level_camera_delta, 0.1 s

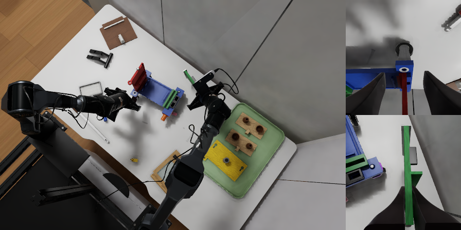R 110 1052 337, -22 79 57, 81 -17 56, 8. L -190 1092 323, 25 87 43, -86 0 51, 52. Camera 1191, 0 98 22, 100 0 0

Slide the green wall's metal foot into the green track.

R498473476492488478492 L500500500500500500499
